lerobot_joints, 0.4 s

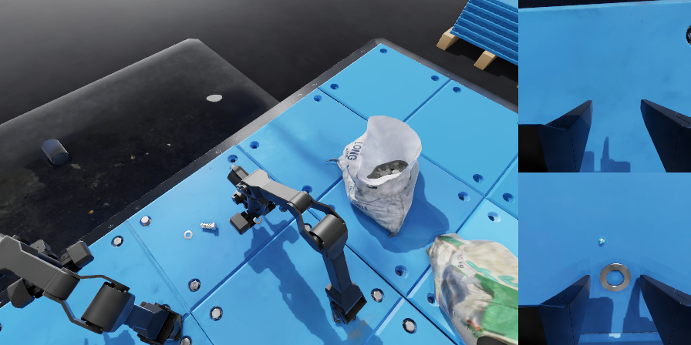R joints 36 116 82 -55 0 0, 305 -31 17, 1 0 -100, 58 -81 0, 46. L joints 62 89 73 -68 0 26, 136 508 126, 5 10 -99, 59 -80 -6, 44. Camera -101 -13 944, 54 -4 -84, -10 -99 -2
{"right_j1.pos": 35.7, "right_j2.pos": 116.4, "right_j3.pos": 82.4, "right_j4.pos": -55.4, "right_j5.pos": 0.1, "right_j6.pos": 0.0, "right_grip.pos": 53, "left_j1.pos": 61.7, "left_j2.pos": 88.7, "left_j3.pos": 72.9, "left_j4.pos": -67.8, "left_j5.pos": -0.3, "left_j6.pos": 25.7, "left_grip.pos": 51}

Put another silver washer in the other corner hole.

{"right_j1.pos": 35.7, "right_j2.pos": 117.1, "right_j3.pos": 82.1, "right_j4.pos": -54.6, "right_j5.pos": 0.0, "right_j6.pos": 0.0, "right_grip.pos": 38, "left_j1.pos": 61.7, "left_j2.pos": 88.7, "left_j3.pos": 72.9, "left_j4.pos": -67.8, "left_j5.pos": -0.3, "left_j6.pos": 25.7, "left_grip.pos": 51}
